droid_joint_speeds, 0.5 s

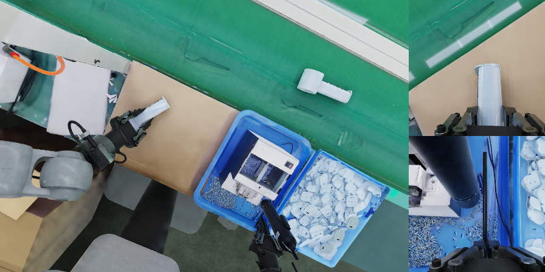R joints 24 -26 -118 141 79 -19 32, 171 -300 57, 35 9 -93, 3 -100 -9, 5. L joints 11 -27 79 -127 -70 20 -50, 313 142 35, 55 -22 -80, -56 -81 -16, 33. Camera 436 30 760, -15 -9 -98, 43 -90 1

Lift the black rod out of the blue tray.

[-0.19, -0.29, 0.44, -0.03, -0.03, -0.25, -0.37, 1.00, -0.01, 0.01, 0.00, -0.01, 0.00, 0.01, 0.02, 0.40]
